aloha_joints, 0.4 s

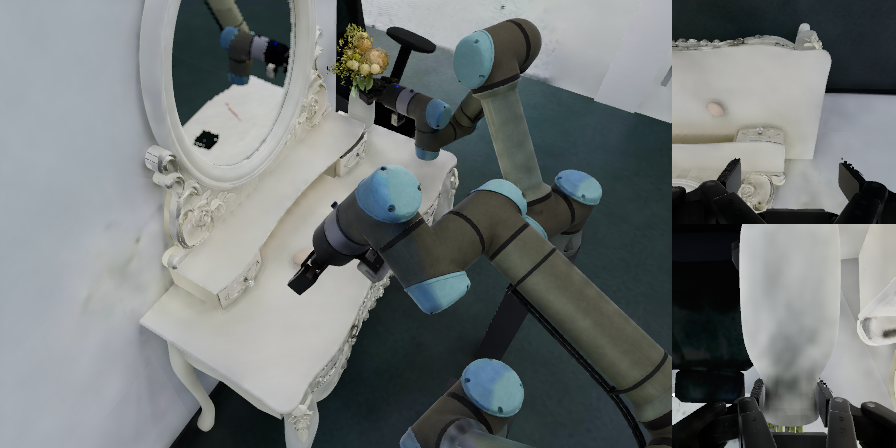R joints 64 -49 118 -240 -79 -1, 703 -441 176, 96 -25 -15, 25 97 0, 49. L joints 73 -127 113 -104 -83 -15, 370 369 407, 47 0 -88, -2 100 -1, 87. Camera 60 790 1158, 33 -55 -77, -85 -52 1
[1.281, -2.215, 1.968, -1.809, -1.450, -0.269, 1.00, 1.121, -0.858, 2.062, -4.196, -1.381, -0.020, 0.56]

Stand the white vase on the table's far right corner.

[1.281, -2.215, 1.968, -1.809, -1.450, -0.269, 1.00, 1.123, -0.825, 2.056, -4.223, -1.382, -0.019, 0.28]
